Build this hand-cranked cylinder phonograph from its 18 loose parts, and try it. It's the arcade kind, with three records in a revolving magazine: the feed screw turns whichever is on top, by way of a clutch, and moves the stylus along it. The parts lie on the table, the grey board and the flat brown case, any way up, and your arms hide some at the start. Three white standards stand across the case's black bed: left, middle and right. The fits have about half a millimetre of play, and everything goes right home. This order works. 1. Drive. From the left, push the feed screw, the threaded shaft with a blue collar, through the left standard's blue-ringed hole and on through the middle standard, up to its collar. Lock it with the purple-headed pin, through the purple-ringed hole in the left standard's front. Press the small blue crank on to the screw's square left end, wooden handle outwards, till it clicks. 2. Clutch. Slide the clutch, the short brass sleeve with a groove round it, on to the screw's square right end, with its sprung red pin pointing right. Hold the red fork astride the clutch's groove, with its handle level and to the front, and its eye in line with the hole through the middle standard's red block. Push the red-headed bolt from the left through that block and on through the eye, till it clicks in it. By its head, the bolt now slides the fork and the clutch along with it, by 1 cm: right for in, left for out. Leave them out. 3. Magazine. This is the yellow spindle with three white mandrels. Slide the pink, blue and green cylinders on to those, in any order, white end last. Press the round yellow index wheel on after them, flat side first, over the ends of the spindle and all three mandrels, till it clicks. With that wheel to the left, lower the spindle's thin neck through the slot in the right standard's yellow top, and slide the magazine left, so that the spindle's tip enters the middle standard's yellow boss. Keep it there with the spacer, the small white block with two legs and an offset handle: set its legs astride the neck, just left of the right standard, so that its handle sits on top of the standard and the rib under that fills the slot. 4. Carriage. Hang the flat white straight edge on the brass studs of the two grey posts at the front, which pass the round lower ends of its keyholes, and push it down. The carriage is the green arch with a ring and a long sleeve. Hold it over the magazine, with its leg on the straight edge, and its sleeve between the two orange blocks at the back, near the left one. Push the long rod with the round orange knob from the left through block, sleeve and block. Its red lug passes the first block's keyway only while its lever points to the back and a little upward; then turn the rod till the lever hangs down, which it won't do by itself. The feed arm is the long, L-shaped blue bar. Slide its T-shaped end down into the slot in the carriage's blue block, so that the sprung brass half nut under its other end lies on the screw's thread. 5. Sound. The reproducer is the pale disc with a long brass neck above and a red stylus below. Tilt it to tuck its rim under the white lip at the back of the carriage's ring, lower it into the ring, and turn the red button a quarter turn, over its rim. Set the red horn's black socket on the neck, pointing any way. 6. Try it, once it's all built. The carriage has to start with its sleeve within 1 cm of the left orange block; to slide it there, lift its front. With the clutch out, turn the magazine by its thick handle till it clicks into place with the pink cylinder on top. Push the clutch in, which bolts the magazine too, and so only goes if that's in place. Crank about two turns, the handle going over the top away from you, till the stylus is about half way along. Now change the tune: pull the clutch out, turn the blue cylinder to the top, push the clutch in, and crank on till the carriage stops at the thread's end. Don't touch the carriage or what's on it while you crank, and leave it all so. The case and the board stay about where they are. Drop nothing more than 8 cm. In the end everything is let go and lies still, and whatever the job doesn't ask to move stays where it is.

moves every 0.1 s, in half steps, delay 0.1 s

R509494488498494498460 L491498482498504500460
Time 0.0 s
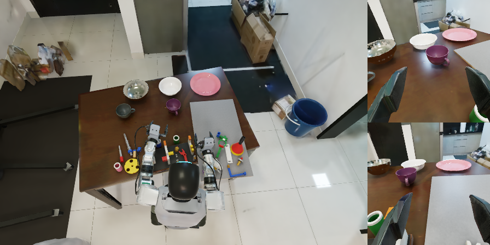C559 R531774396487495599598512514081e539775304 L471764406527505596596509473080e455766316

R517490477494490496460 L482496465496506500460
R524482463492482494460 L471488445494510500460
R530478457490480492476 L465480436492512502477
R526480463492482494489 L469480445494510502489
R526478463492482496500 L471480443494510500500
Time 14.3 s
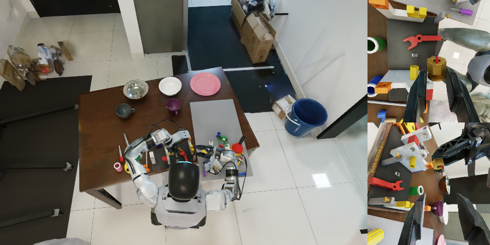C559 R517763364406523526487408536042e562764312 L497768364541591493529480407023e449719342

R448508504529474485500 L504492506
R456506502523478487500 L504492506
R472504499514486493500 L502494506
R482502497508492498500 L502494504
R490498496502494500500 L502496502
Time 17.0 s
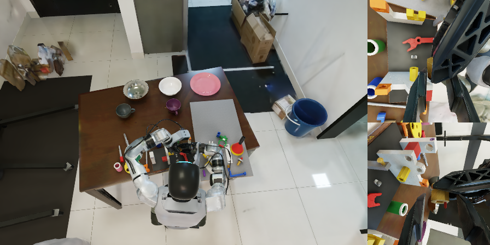C559 R497765367405528514474404513042e548764323 L498767365543590493529479407023e449719342

R500504502
R500504502e508496502
R500504502e508496502
R500504500
hold
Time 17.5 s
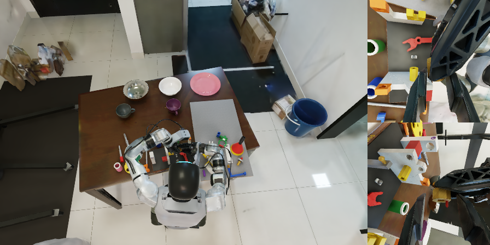C559 R497766367405528515474405514042e549764323 L498767365543590493529479407023e449719342

hold
R500500500500500500468
R500500500500500500468
R500500500500500500481
R500498500500500502489
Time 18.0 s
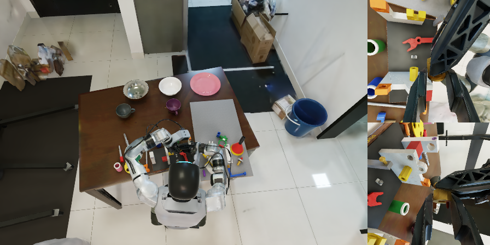C559 R497766367405529514473405514023e549764323 L498767365543590493529479407023e449719342

R500498500500500502489
R500498500500500502489
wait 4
L500500500500500500518
L500500500500500500518
L500500500500500500513
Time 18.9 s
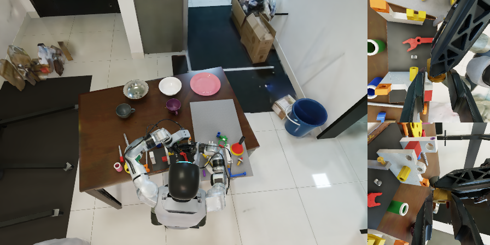C559 R497766367405528515474404514023e549764323 L498767365543590493529479407033e449719342

hold
hold
hold
hold
hold
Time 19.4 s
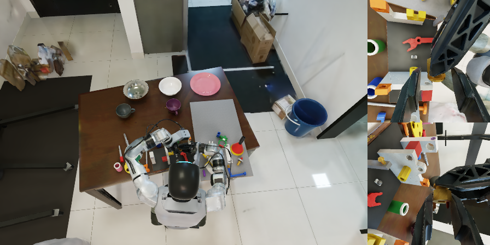C559 R497766367405528514474404514023e549764323 L498767365543590493529479407041e448719341

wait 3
L492482500
L482466503
L456466508502486502493
L435478513504472504493
L415508516506454506495
